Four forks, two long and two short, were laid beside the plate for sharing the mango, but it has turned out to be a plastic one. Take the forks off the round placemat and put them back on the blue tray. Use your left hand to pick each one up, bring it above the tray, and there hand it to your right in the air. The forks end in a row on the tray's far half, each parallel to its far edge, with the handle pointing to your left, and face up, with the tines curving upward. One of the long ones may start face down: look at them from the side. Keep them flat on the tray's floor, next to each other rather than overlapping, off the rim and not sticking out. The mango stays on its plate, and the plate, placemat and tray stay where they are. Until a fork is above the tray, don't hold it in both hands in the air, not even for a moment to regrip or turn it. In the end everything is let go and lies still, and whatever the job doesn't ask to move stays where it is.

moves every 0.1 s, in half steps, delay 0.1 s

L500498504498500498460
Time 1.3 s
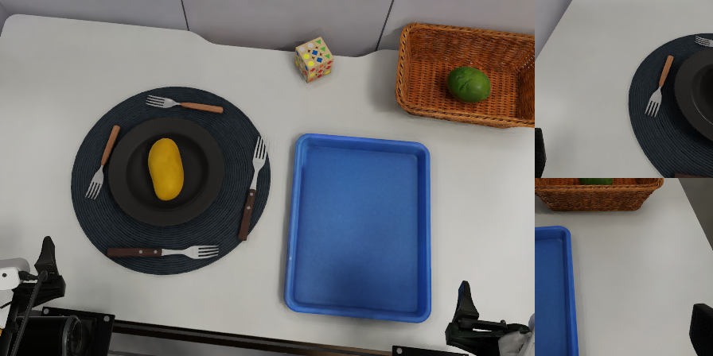C571 R578676271516554583598499482100 L412675288483553583598504517100

L501498510498500496460
L510494535489504489460
L519490560482506484467
L543488590478508480480
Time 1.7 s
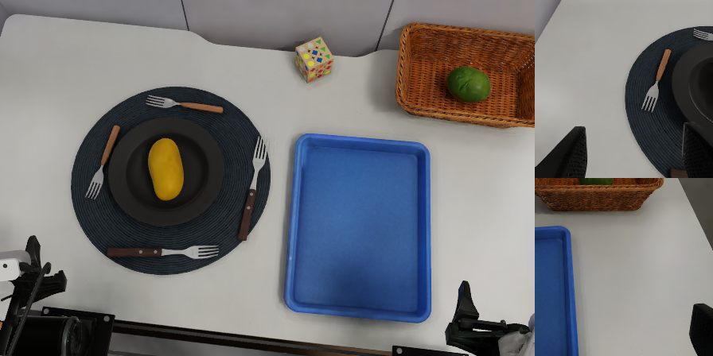C571 R578676271516554583598499482100 L413676292487560579599501515041

L561492608478510480493
L572504602478510484500
L574506578486510487500
L590514580487506489500
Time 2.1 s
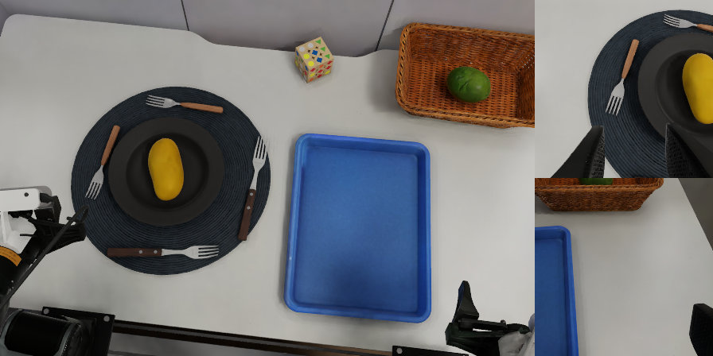C571 R578676271516554583598499482100 L422678306497571570600496509035

L620534581483510494500
L654554581479516496500
L680580556480518498500
L693596534482520500500
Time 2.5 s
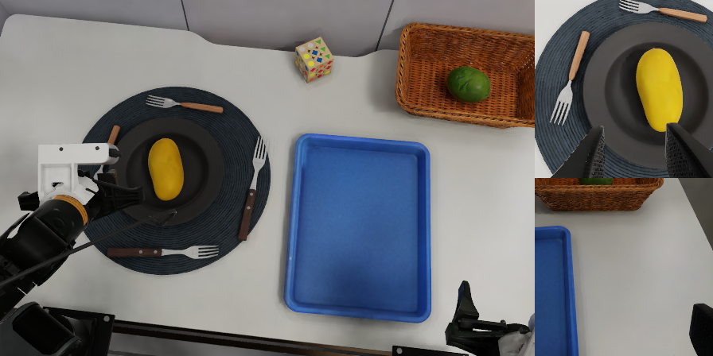C571 R578676271516554583598499482100 L442686318502580560600495502035

L699618495482522502500
L700634469482524502500
L673634444484522502500
L645628431486520504500
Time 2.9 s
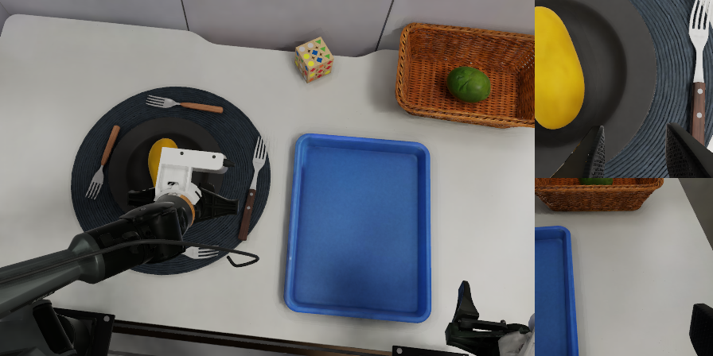C571 R578676271516554583598499482100 L474708317506588548599500489035

L592586445492512501500
L554548465496508500500
L526518485
L514504496
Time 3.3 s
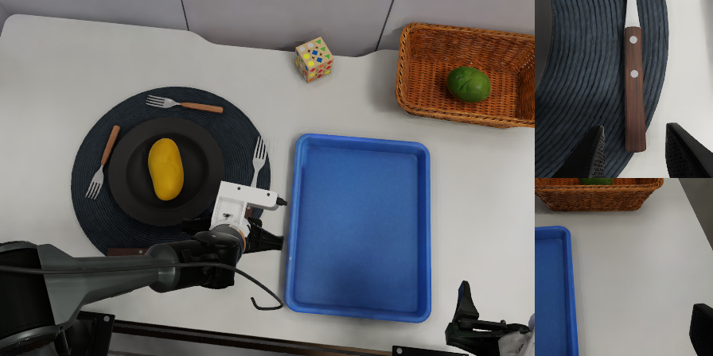C571 R578676271516554583598499482100 L488723309508590542598501481035

L510500499
L508498499
L508498499
L506498499
